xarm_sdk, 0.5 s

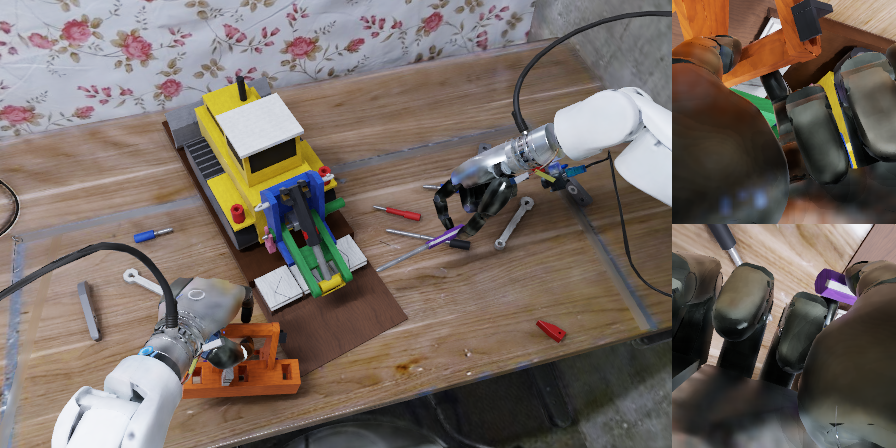R 487 -234 137, -40 65 -65, -90 -16 39, 13, tips 54 -143 239, 54 -166 239, 48 -134 149, 70 -130 139, 78 -143 115. L 411 116 152, 10 -28 -96, 99 -10 13, 18, tips -23 143 236, -24 169 236, -7 147 143, 14 148 139, 24 161 123. Camera 64 92 893, 54 -16 -83, -29 -96 0
right.set_servo_cartesian([487.3, -233.9, 136.9, 148.7, 40.8, -101.4])
right.set_gripper_position(118)
right.move_thumb(53.7, -142.5, 238.6)
right.move_index(53.9, -166.3, 239.0)
right.move_middle(48.3, -134.0, 149.1)
right.move_ring(70.2, -130.1, 139.0)
right.move_little(78.3, -142.9, 115.4)
left.set_servo_cartesian([410.6, 115.9, 152.0, 172.3, 15.2, 82.1])
left.set_gripper_position(162)
left.move_thumb(-23.1, 142.5, 236.1)
left.move_index(-24.1, 169.0, 236.3)
left.move_middle(-6.8, 147.5, 142.7)
left.move_ring(13.8, 148.2, 139.1)
left.move_little(24.2, 161.2, 122.7)

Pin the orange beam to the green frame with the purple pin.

right.set_servo_cartesian([490.2, -232.1, 137.7, 148.5, 40.8, -101.2])
right.set_gripper_position(0)
right.move_thumb(53.7, -142.4, 238.7)
left.set_servo_cartesian([405.0, 52.6, 155.5, 169.7, 17.8, 86.7])
left.set_gripper_position(0)
left.move_thumb(-23.2, 142.5, 236.2)
